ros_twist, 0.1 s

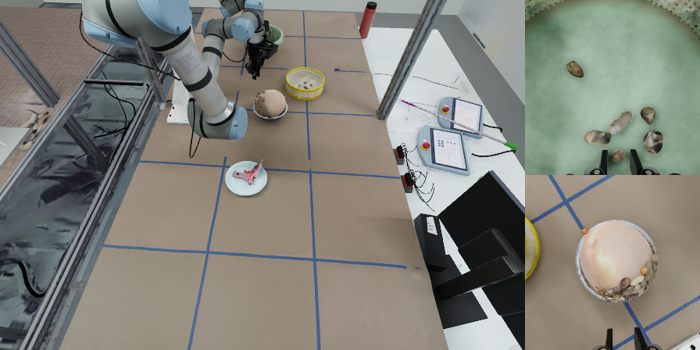R 322 8 211, 0 0 -100, -51 -86 0, 27. L 262 584 17, 0 0 -100, 8 -100 0, 28. Camera 422 -1139 995, -3 58 -82, 100 6 0

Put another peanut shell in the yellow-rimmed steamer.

right_twist: {linear: {x: 0.000, y: 0.000, z: 0.000}, angular: {x: 0.00, y: 0.00, z: 0.00}}
right_gripper: {position: 0.028}
left_twist: {linear: {x: 0.000, y: 0.000, z: 0.000}, angular: {x: 0.00, y: 0.00, z: 0.00}}
left_gripper: {position: 0.025}
